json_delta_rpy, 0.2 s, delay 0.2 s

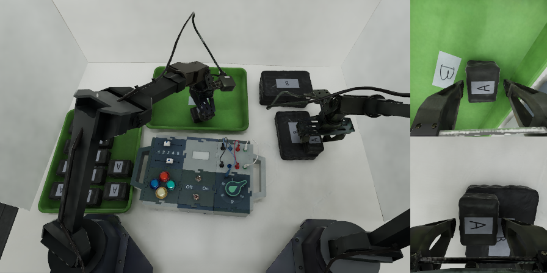R 321 -328 63, 0 0 -100, -4 100 0, 66. L 448 33 40, 0 -1 -100, -94 -34 1, 66. Camera -3 0 746, 44 3 -90, 1 -100 -2

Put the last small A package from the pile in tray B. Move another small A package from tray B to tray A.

{"right": {"position": {"x": -0.3, "y": -0.5, "z": -0.6}, "grip": 1.00}, "left": {"grip": 1.00}}
